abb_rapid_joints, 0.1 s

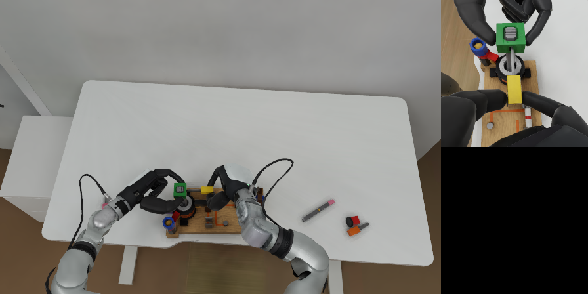R joints -52 -36 42 -19 23 76 5, 377 -3 185, 4 59 -80, 100 -5 2, 16, tips -11 97 188, -10 127 191, -17 98 120, -37 101 116, -58 103 121. L joints -59 70 -98 24 -75 -28 -21, 375 80 189, 0 -96 -27, 100 1 -4, 37, tips -6 78 200, -5 130 204, 5 92 124, 26 97 121, 46 101 126. Camera -3 -30 1193, 45 0 -89, 0 -100 0
T_ROB_R: MoveAbsJ [-51.9,-35.8,42.5,-19.3,23.1,76.2,5.5], vmax, fine, tool0;
T_ROB_R: g_MoveTo 15.5;
T_ROB_R: Set_thumb [-11.1,96.8,187.7];
T_ROB_R: Set_index [-10.2,127.2,190.9];
T_ROB_R: Set_middle [-16.9,97.9,120.2];
T_ROB_R: Set_ring [-37.5,100.9,116.2];
T_ROB_R: Set_little [-57.9,102.8,120.6];
T_ROB_L: MoveAbsJ [-58.7,69.5,-98.5,24.2,-74.6,-27.9,-21.1], vmax, fine, tool0;
T_ROB_L: g_MoveTo 37.2;
T_ROB_L: Set_thumb [-5.8,77.5,199.6];
T_ROB_L: Set_index [-4.6,129.8,204.1];
T_ROB_L: Set_middle [5.2,91.9,124.5];
T_ROB_L: Set_ring [25.5,97.3,121.3];
T_ROB_L: Set_little [45.6,100.6,125.9];

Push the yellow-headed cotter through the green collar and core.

T_ROB_R: MoveAbsJ [-52.4,-34.2,42.7,-18.4,22.8,76.4,4.7], vmax, fine, tool0;
T_ROB_R: g_MoveTo 0.0;
T_ROB_R: Set_thumb [-11.0,96.2,188.1];
T_ROB_R: Set_index [-10.3,127.4,191.0];
T_ROB_L: g_MoveTo 0.0;
T_ROB_L: Set_thumb [-5.8,77.0,199.8];
T_ROB_L: Set_index [-4.6,129.2,203.8];
